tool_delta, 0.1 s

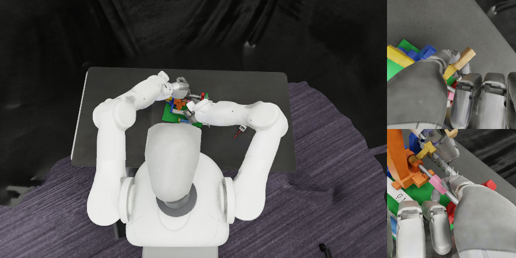R 4 1159 510, -45 35 82, 16 -87 46, 11, tips -35 -89 192, -34 -106 192, -17 -77 100, 3 -78 93, 23 -84 83. L -42 1137 586, 14 69 71, 98 0 -19, 12, tips -41 84 194, -40 105 194, -20 75 101, 1 77 96, 18 80 85. Camera 1240, 1 95 30, 100 -1 0

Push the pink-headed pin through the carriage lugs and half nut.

R503500500500501501489t500501501i500500500 L500502499499500499488t500500500i500500500r500500500l500500500
